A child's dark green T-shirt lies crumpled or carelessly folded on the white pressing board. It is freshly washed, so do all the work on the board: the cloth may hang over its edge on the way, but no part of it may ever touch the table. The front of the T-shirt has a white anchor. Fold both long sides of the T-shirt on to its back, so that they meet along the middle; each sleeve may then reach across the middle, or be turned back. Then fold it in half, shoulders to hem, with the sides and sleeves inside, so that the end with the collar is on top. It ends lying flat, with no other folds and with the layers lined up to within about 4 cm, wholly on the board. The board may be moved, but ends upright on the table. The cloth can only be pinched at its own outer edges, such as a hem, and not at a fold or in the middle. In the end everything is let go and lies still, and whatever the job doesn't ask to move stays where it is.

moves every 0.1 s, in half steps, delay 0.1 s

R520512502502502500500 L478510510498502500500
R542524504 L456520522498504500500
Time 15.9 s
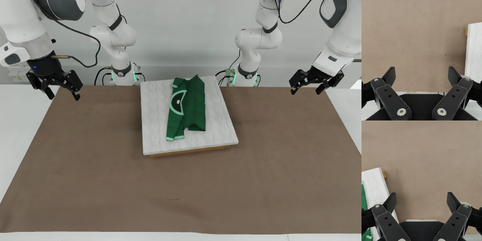C554 R406633366505599488401507511088e408588490 L613638379500600509400500500087e612588490

R578546509506506500490 L418536541496508502491
R608562511506510500490 L388548559494508502491
R628576515508514502482 L364556577490508502485
R636584517508514504492 L353560591490508502493
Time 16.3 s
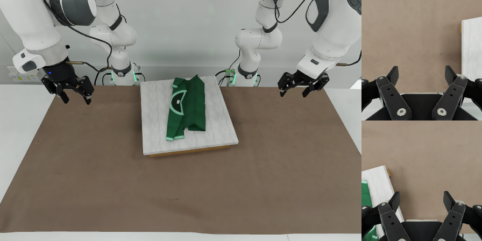C554 R414637366506599490401507512078e409588490 L605642381501600509400500505079e610588492

R636588517508514504485 L351564599488510504487
R634588517506514506492 L355566601488510504493
R632588515506514506484 L359568599488508504487
R632586515506514506492 L361568595490508504493
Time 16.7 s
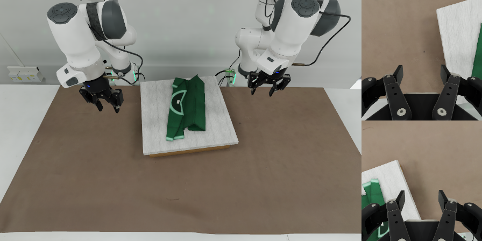C554 R439651369506600496402507520062e413589489 L579652393501600505401500513065e608585504

R632586513506514506485 L361568593490508504487
R630586511506514506493 L361566589490508504493
R632586509506514506485 L361566587490508504487
R632586509506514506492 L361564585490508504493
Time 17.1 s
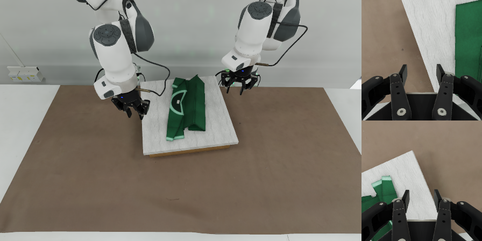C554 R461664372505600501404504526047e418591484 L556662405500600502402500520052e607585511

R634584507506514506486 L361564585490508504487
R636580503506514506494 L363562583490508504493
R626570497506514506493 L363564581490508504488
R616564493504512506500 L360566577490508504494
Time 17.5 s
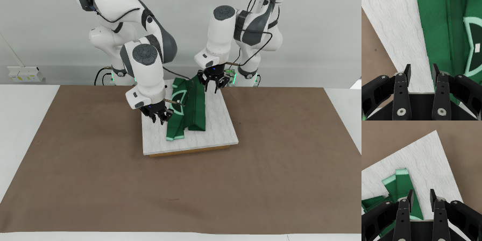C554 R481677377503600505405501532033e424595477 L534672417500600497404501527039e605585513

R592548487502510504500 L368566569492508502493
R572536486500508504500 L376568559494506502500
R542518484498506504500 L404558539494506500500
R522504484 L426550522496504500500
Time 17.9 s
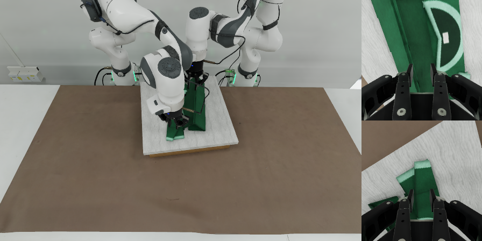C554 R495686378502600509407499536032e430601471 L515680429498600494405500532032e602586512

R510496486 L456532506
R504492488 L474516496
R502492490 L486504492
R502494492 L488498490
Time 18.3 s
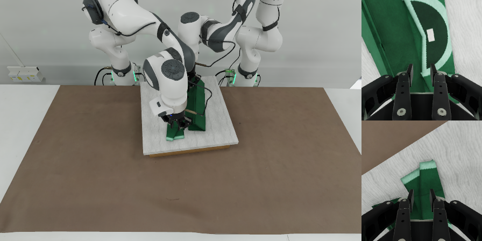C554 R497687377502600508407499537032e431602469 L509686432497600494406500535032e599586509

R502496496 L488498490
R504500498 L490498490
L490500494
L490502496
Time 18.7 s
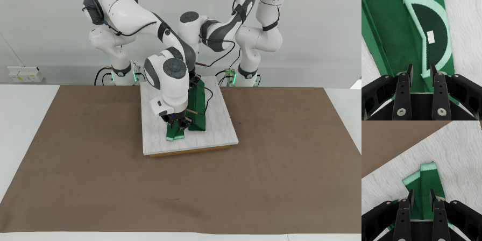C554 R497686376501600507407498538032e431602469 L508685431498600493406500534032e599586508

L492502498
L496502498
hold
hold
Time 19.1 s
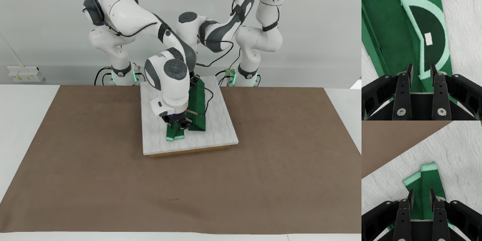C554 R497686375501600507407498538032e431603469 L507685431498600492406500534032e599586507

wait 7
R498514502 L504514500
R498532502 L504532500
R498544502 L504544500
R498552500 L504554502
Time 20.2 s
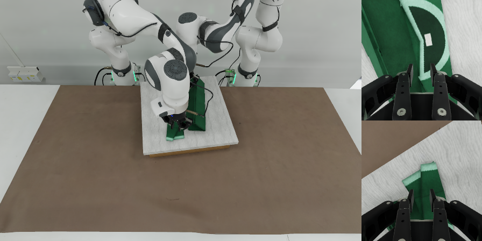C554 R497687376500600508407497538032e431603468 L507686430498600492406500534032e598586507

R500548498 L504552504
R498540498 L502544504
R498526500 L502530506
R498516500 L502518506
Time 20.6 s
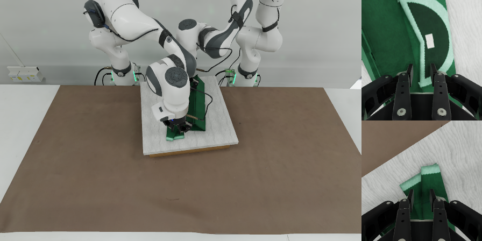C554 R497693376500600508407497538032e432604467 L507692430498600492406500534032e597587505

R496510500 L504512506
R496508500 L504512506
R496508500498500498469 L504512506498500498468
R496508500498500498469 L504512506498500498468
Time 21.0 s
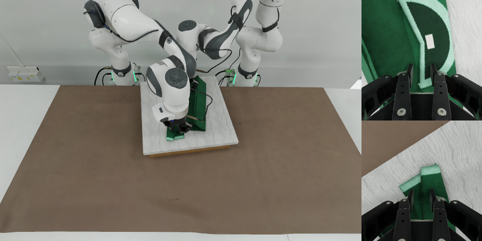C554 R497694376500600509407497538032e432604467 L507693430498600493406500534032e597587504

R496508500498500498470 L502510506500500500469
R496504500498500498486 L502506506500500500485
R494502500498500498488 L502502502500500500489
R494502502500500500488 L500500502500500500489
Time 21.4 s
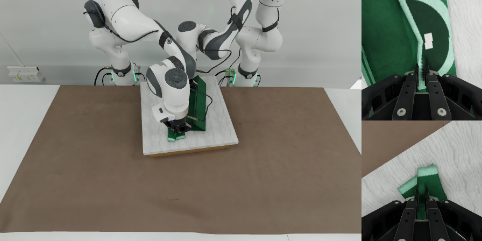C554 R498695375501600507407498538012e432604467 L507694430498600492406501534011e597587504

R494502502500500500488 L502500502500498500489
R494502502
R494502502
R496502502
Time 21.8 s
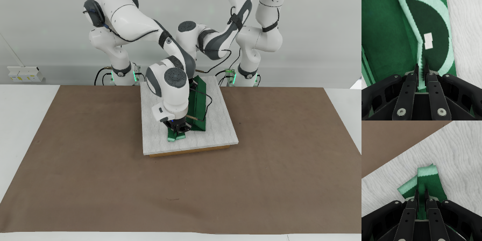C554 R498695375501600507407499538012e431604468 L507694431498600492406501533011e597587504

R496502502
R496502502
R496502502
R496502502
R498502502
R498502504
R498502504
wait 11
R496478498506504494490 L502470496504504496490
R490454496512508486490 L506444492508506492490
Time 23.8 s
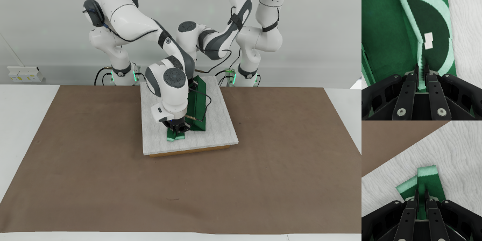C554 R497695376501600507407498538012e431603468 L507694431498600492406501533011e597587504

R480412494522514476490 L512396482512512484490
R476372484526520468490 L514354472518520478490
R474334476518528462490 L516326460514530474490
R476314472510532460490 L518316446510536474490
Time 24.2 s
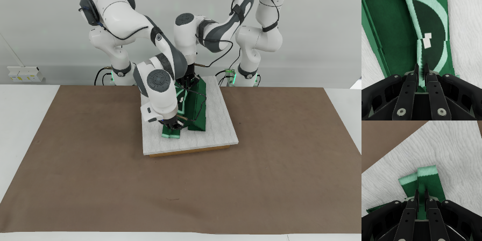C554 R491687377510598519411501545012e427602468 L510682430506600496407507537011e597587505

R472310478498538462490 L518322434502544472490
R468310486492542464490 L518330426498550472490
R466310494486550466490 L513340420496556470490
R462314502484554468490 L509344418494558470490
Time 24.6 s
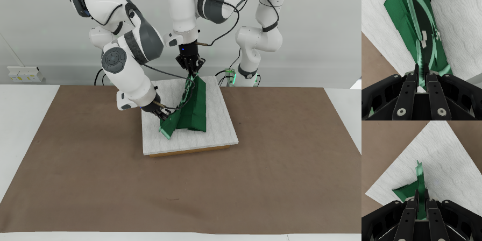C554 R484662373532594516422516561012e420597474 L517654423519598490419521554011e597587504

R462318508480558470490 L503344418492560470490
R464320512476560472490 L501344418488560472490
R468320516470564476490 L499342418484560476490
R472318520468564480490 L499340420480560478490
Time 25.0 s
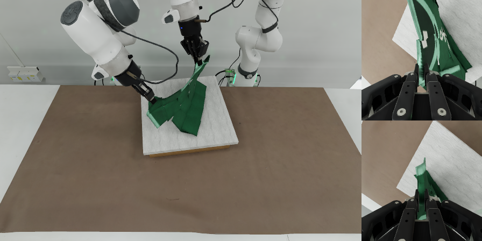C554 R476637373546589497444532576012e415589490 L520629413528592474442538572011e595588500

R478316526464566482490 L499338422476558478490
R482314530460566482490 L502338424472558480490
R482314530458566478490 L500336426468558478490
R480316530456566478490 L502334424464558478490
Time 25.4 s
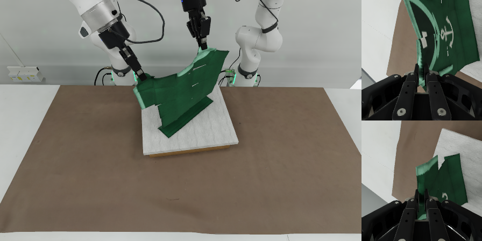C554 R471611375548581467473549583012e413585510 L521605402525584452469554578011e594588501

R482326510454562478490 L509340412460554474490
R484336492454558476490 L517346396458550472490
R496368446454548478490 L529380364458538474490
R505396406458540480490 L533410340460530476490
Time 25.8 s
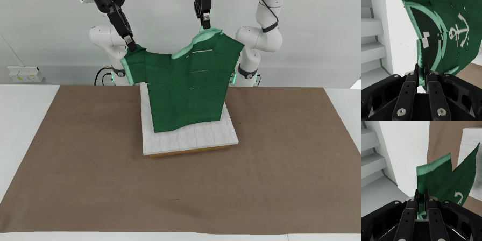C554 R468590377543568440501566575012e413585525 L521583393518570431493571570011e596587503

R519434364464528486490 L535454320466520480490
R531460336468520488490 L533490310472514484490
R539470322472514490490 L525512312478508488490
R543468320474510490490 L521520318480506490490
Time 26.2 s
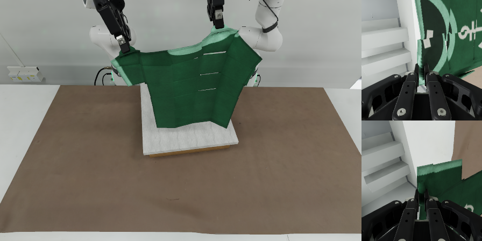C554 R467584361534551421517579559012e415585520 L526571368513551415508585553011e597588499

R541458348478506488490 L515516350484504490490
R537448376480502488490 L509506376488504494490
R531440420486502488490 L505496418492502496490
R526436454488500488490 L502488446494500496490
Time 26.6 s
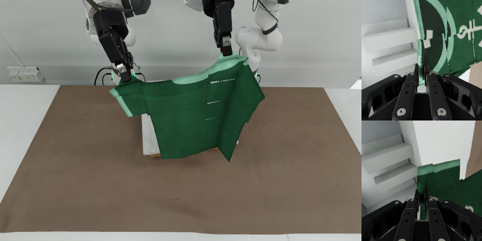C554 R470587340531545416519583552012e416586502 L528576349512545411512588546011e596590490

R524436478490500490490 L502486464
R522438488492500490490 L502488470
R520442490492500492490 L502492472
R520446490492500492490 L500494472
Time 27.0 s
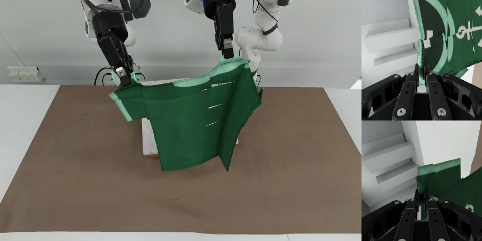C554 R471585337532543416520584551012e415586498 L529575347512543411512589545011e595591488

R516454490494502492490 L500494474
R510466488496500494490 L498492480
R504478490 L500490488
R500488492 L500488498
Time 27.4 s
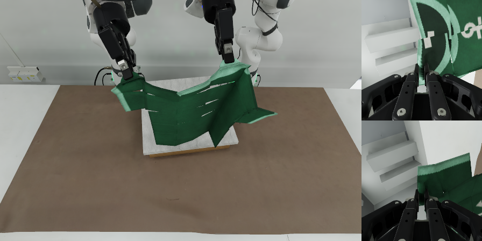C554 R473580337533540415523584549012e416587497 L529575343513543410514589544011e594592485

R500496498 L504490504
L506494508
R502502506 L506498506
R502502506 L504502506
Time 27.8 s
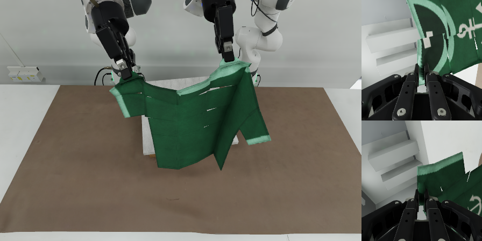C554 R473579335534539414524584548012e415587495 L528574343513542410513589544011e593593484

R500502506 L504502504
R498502506 L504502504
R498502504 L502502504
R498502504 L502502504
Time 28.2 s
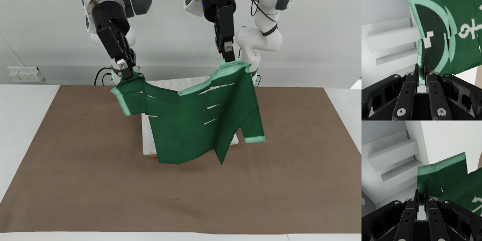C554 R473579335534539414524584548012e415587495 L528574343513542410513589544011e593593484

R498502504 L502502504
R498502504 L502502504
R498502504 L502502504
R498502504 L502502504
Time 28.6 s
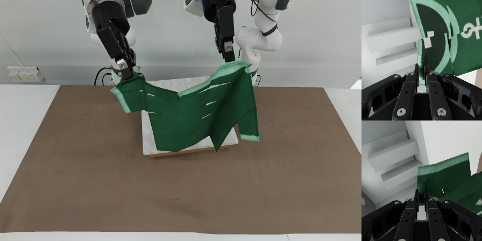C554 R473579335534539414524584548012e415587495 L529574343513542410513589544011e593593484

R498502504 L502502504
R498502504 L502502504
R498502504 L502502504
R498502504 L502502504
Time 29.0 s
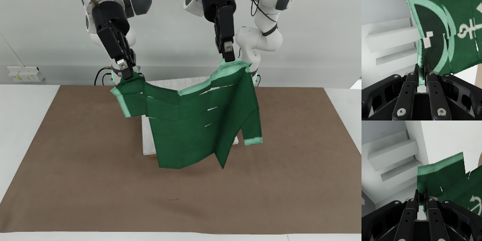C554 R473579335534539415524584548012e415587495 L529574343513542410513589544011e593593484

R498500504 L502502504
R498502504 L502502504
R498502504 L502500504
R498502502
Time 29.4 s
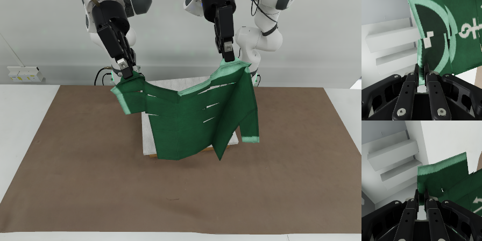C554 R473579336534540415523584548012e415587495 L528574343513542410514589544011e593592484

R498504502
hold
hold
hold
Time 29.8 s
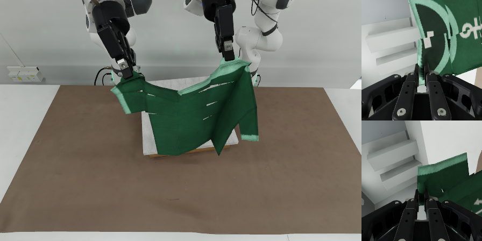C554 R473579336533540415523584548012e415587496 L529574344513542410514589544011e594592485

hold
hold
hold
hold
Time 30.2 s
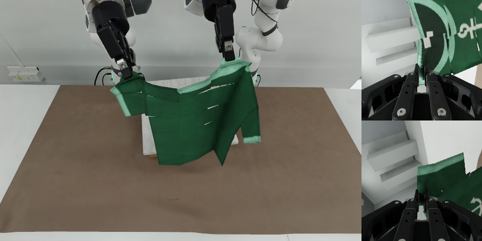C554 R473579336533540415523584548012e415587496 L529574344513542410514589544011e594592485

hold
hold
hold
hold
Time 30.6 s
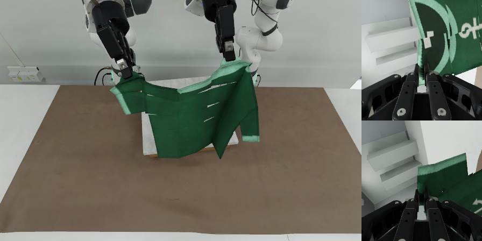C554 R473579336533540415523584548012e415587496 L529574343514542410514589544011e594592485

hold
hold
hold
hold
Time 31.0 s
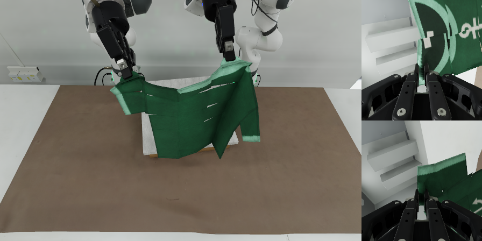C554 R473579336533540415523584549012e415587496 L529574343514542410514589544011e594592485

hold
hold
hold
hold
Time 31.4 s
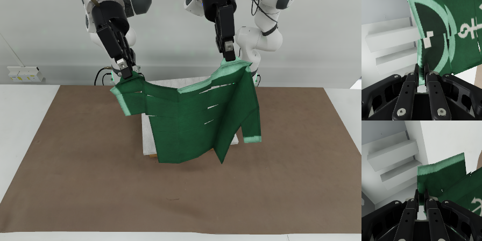C554 R473579336533540415523584548012e415587496 L529574343514542410513589544011e594592485

hold
hold
hold
hold
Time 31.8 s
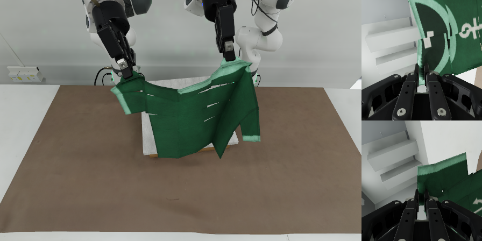C554 R473579336533540415523584548012e415587496 L529574343514542410513589544011e594592485

hold
hold
hold
hold
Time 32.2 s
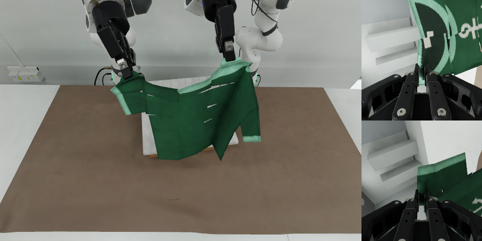C554 R473579336533540415523584548012e415587496 L529574343514542410513589544011e594592485

hold
hold
hold
hold
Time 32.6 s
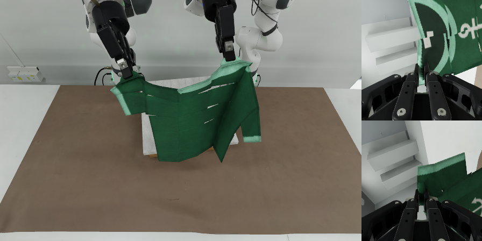C554 R473579336533540415523584548012e415587496 L529574343514542410513589544011e594592485

hold
hold
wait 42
R488518500 L488518498504500502490
R476536500504500502490 L476538500
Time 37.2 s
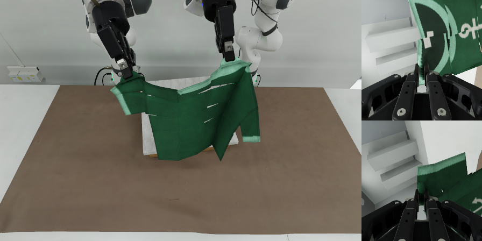C554 R473580336534540415523584548012e415587496 L529574343513543410513589544011e594592485

R464556500506498502490 L464556500508498502490
R456566504508498502490 L458570500510498502490
R454562508508500502490 L460570502510496500490
R456558512508500504490 L464564506510494500490
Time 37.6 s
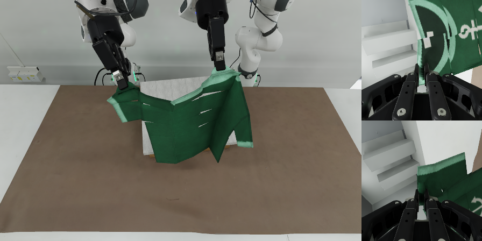C554 R468587334535542417522583551012e415587496 L524581342511546412513587547011e592593483

R470536518506500504490 L478542510506494498490
R482518520 L490520510502494498490
R490504522 L500504510500494498490
R494498524 L506498510500494498490
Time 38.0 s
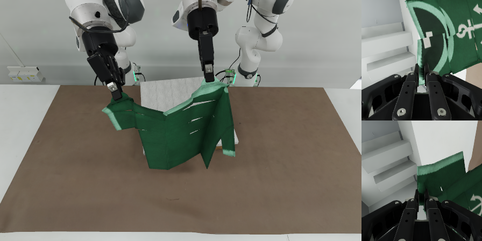C554 R465593333535545418522582553012e415587496 L519588342511549414512586550011e591595481

R494498522 L506496510500494498490
R494498522 L506496510500494498490
R494500520 L504496508498494498490
R494502514 L504494506
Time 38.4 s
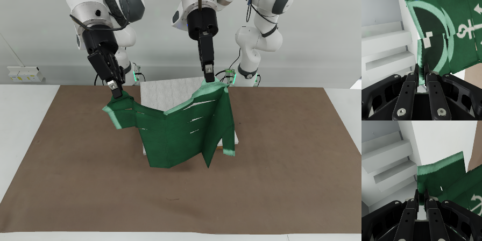C554 R465593335535544418521582553012e415586497 L519589343512550414512585551011e591595481

R494502508 L504492502
R496504502 L506494500
R498502498 L506496498
R500502496 L506498498
